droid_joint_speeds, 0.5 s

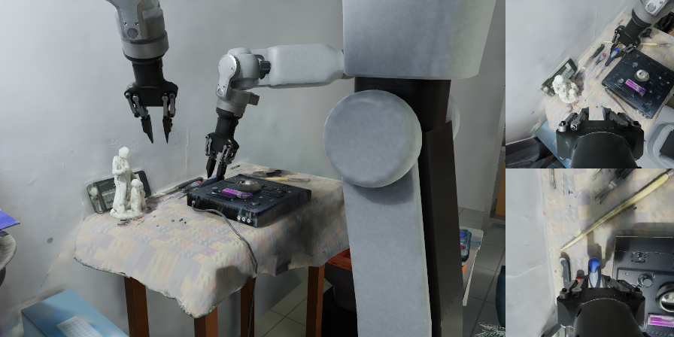R joints -34 69 -26 83 141 40 68, 489 -57 29, 19 14 -97, -98 -2 -20, 26. L joints -56 -37 130 -120 -96 20 -6, 399 182 190, 27 -32 -91, -76 -65 0, 28. Camera -238 682 352, 60 -75 -27, -78 -63 0

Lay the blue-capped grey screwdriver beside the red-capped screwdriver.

[-0.08, 0.06, 0.10, -0.05, -0.12, -0.07, 0.02, 0.89, 0.00, 0.00, 0.00, 0.00, 0.00, 0.00, 0.00, 0.72]
